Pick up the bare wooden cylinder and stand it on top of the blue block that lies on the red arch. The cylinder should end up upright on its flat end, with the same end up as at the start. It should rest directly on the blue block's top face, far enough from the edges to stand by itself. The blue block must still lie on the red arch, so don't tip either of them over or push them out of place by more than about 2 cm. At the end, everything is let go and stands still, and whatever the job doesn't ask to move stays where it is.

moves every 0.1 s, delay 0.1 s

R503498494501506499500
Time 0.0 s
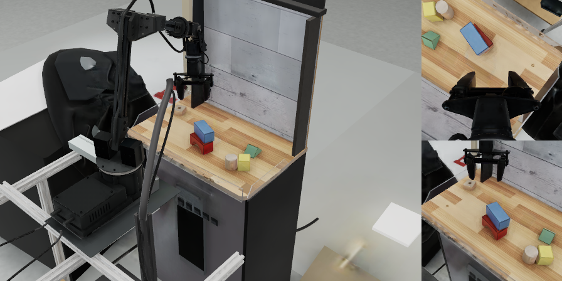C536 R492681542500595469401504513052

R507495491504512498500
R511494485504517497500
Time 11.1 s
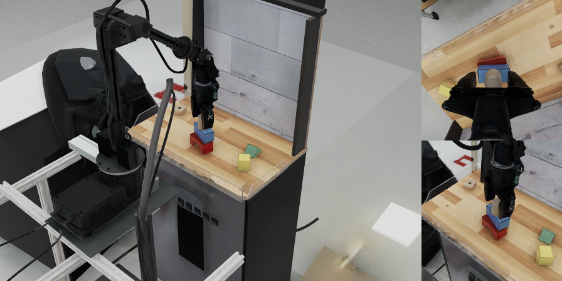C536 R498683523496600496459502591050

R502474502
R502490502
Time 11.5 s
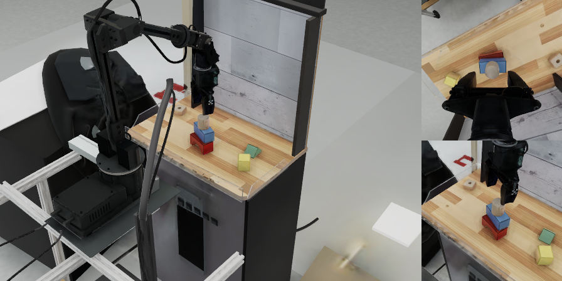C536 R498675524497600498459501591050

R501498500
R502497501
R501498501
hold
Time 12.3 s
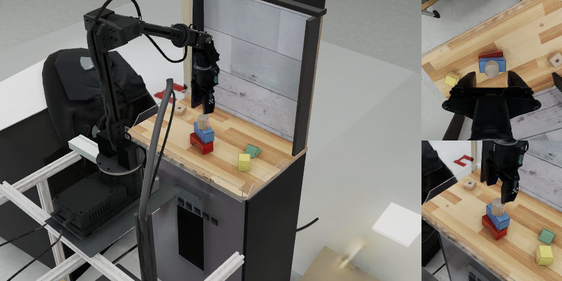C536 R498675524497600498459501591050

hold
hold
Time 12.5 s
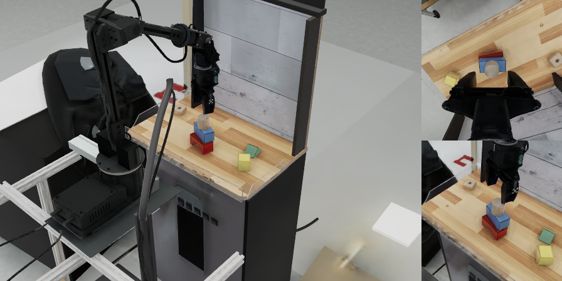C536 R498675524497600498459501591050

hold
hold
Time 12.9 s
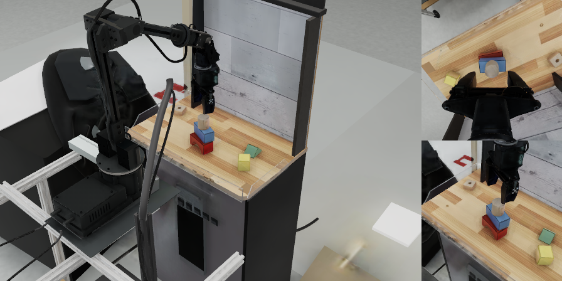C536 R498675524497600498459501591050

hold
hold
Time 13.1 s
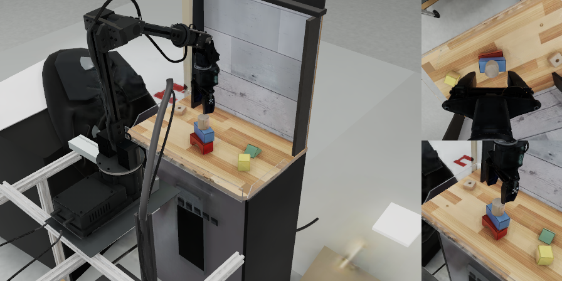C536 R498675524497600498459501591050

done
